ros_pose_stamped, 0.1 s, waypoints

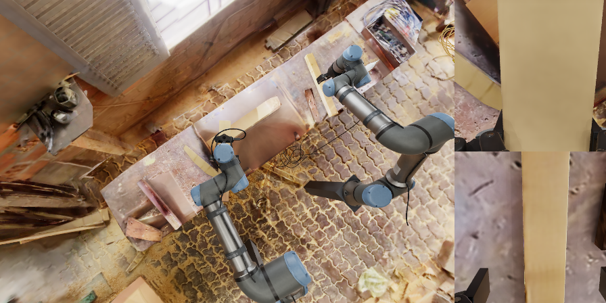R 618 -714 78, 0 0 -100, 38 92 0, 88. L 666 67 231, 1 0 -100, -68 -73 0, 57. Camera 588 119 1370, 8 -8 -99, -67 -74 0
right_pose: {position: {x: 0.6180, y: -0.7142, z: 0.0778}, orientation: {x: 0.196, y: 0.981, z: 0.000, w: 0.000}}
right_gripper: {position: 0.0876}
left_pose: {position: {x: 0.6662, y: 0.0674, z: 0.2305}, orientation: {x: -0.931, y: 0.366, z: -0.003, w: 0.001}}
left_gripper: {position: 0.0574}

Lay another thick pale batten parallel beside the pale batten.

right_pose: {position: {x: 0.6172, y: -0.7153, z: 0.0773}, orientation: {x: 0.197, y: 0.980, z: 0.000, w: -0.001}}
right_gripper: {position: 0.0875}
left_pose: {position: {x: 0.6227, y: -0.0746, z: 0.1313}, orientation: {x: -0.793, y: 0.609, z: 0.001, w: 0.001}}
left_gripper: {position: 0.0175}
